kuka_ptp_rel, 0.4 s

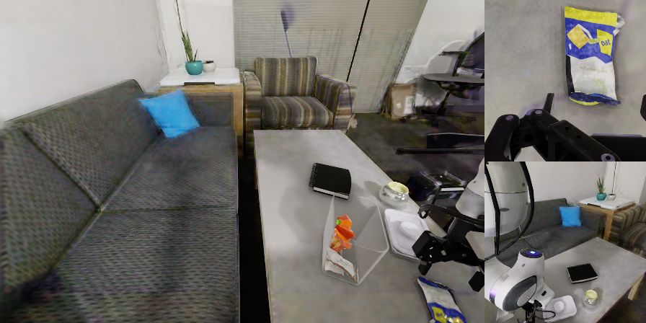R joints -13 70 5 -116 -26 177 46, 402 5 52, -15 9 -98, 54 84 0, 87. Camera 274 480 508, 82 -14 -55, -18 -98 -1

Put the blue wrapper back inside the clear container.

PTP_REL {A1 -0.51, A2 0.90, A3 0.28, A4 1.18, A5 -0.47, A6 -0.69, A7 -0.97}
GRIP(88.0)
